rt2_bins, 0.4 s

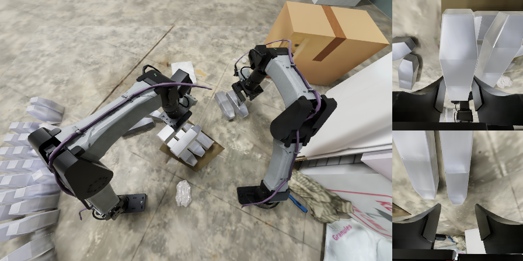R 460 -306 98, 13 3 -99, 40 -92 2, 72. L 312 73 127, 8 -8 -99, -69 -73 1, 49. Camera 96 -5 613, 37 -5 -93, -6 -100 3

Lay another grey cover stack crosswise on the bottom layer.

0 128 128 128 129 127 127 43 128 128 128 128 128 128 153
